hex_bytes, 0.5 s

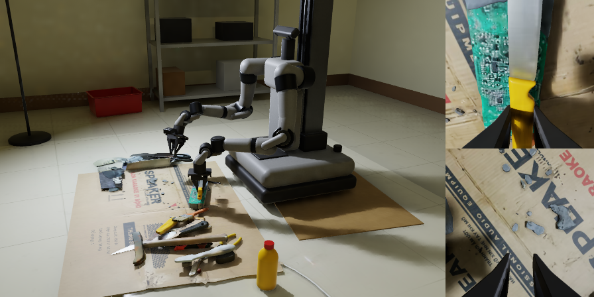R -245 729 1940, -21 87 -45, -91 -1 41, 21. L -100 814 1694, 1 100 1, 100 -1 -1, 20. Camera 879, 0 34 94, 100 0 0

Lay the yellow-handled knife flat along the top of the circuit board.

800800800800800800C2985B7AE8827FD7FA800FFF
